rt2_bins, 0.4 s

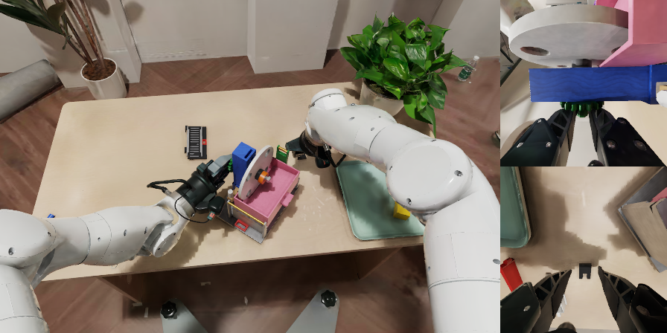R 617 -168 38, 26 4 -96, -15 99 0, 43. L 542 46 129, 72 -69 0, 1 1 -100, 16. Camera 83 16 816, 53 -2 -85, -5 -100 0

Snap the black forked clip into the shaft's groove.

0 130 129 120 128 128 128 119 128 128 128 128 128 128 255
